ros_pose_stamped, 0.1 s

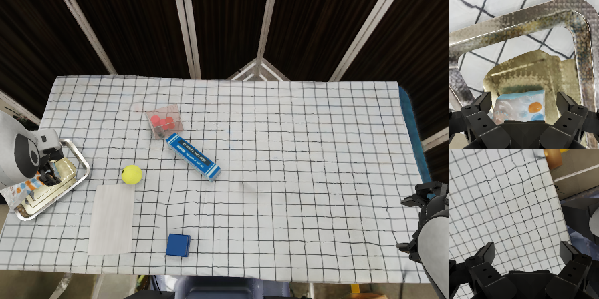R 301 -382 307, 0 0 -100, -95 31 0, 85. L 467 574 20, -6 11 -99, -87 -49 0, 85. Camera 237 -11 849, 37 1 -93, 4 -100 0
right_pose: {position: {x: 0.3006, y: -0.3820, z: 0.3066}, orientation: {x: -0.589, y: 0.808, z: 0.002, w: 0.000}}
right_gripper: {position: 0.0849}
left_pose: {position: {x: 0.4668, y: 0.5739, z: 0.0198}, orientation: {x: -0.860, y: 0.506, z: 0.054, w: 0.031}}
left_gripper: {position: 0.0848}

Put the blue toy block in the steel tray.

right_pose: {position: {x: 0.3005, y: -0.3821, z: 0.3067}, orientation: {x: -0.589, y: 0.808, z: 0.002, w: 0.000}}
left_pose: {position: {x: 0.4673, y: 0.5748, z: 0.0410}, orientation: {x: -0.860, y: 0.507, z: 0.054, w: 0.032}}
left_gripper: {position: 0.0847}
